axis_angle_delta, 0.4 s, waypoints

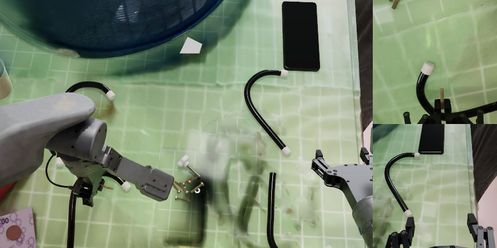R 462 -223 115, 81 11 -58, 12 -99 -2, 70. L 412 204 36, 1 0 -100, -97 23 -1, 5. Camera 148 25 965, 39 2 -92, 6 -100 0

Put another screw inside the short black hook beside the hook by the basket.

left position: -0.3 0.9 -2.4; rotation: -0.05 0.82 0.57 0.9; gripper: 2.0
